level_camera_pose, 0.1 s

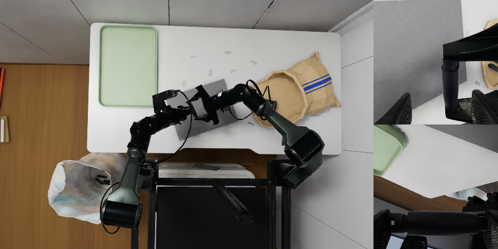R 84 955 96, -72 67 -17, 46 28 -84, 71. L 39 924 87, 57 76 32, 76 -64 16, 44. Camera 1116, 6 100 4, 100 -6 0
R521739274428567483546528416071 L510731272557576532576436516044

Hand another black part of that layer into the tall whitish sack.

R518736274428567483547529416030 L513733273558575532575436517044
